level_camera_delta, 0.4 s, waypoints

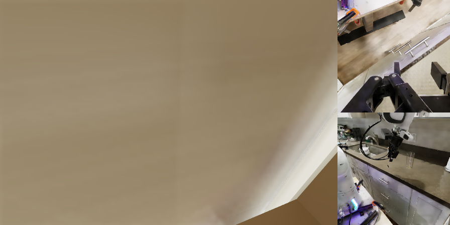R -123 812 884, -25 94 23, 26 -17 95, 50. Camera 997, 0 58 82, 100 0 0

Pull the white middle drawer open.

R474645409523554526499
